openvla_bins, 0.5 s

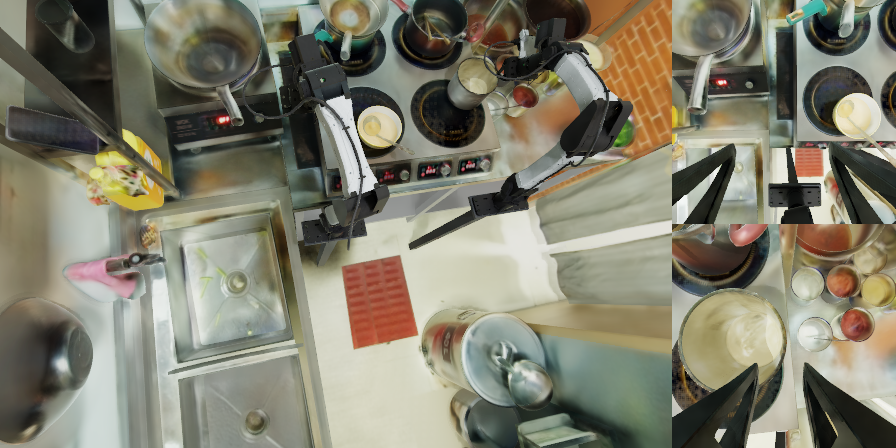R 578 -509 1091, -12 -23 97, 99 -5 12, 47. L -70 -314 830, -17 -23 96, 98 -16 14, 98. Camera 1382, 10 -23 -97

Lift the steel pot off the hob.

124 117 166 129 128 128 122 128 128 128 128 128 128 255
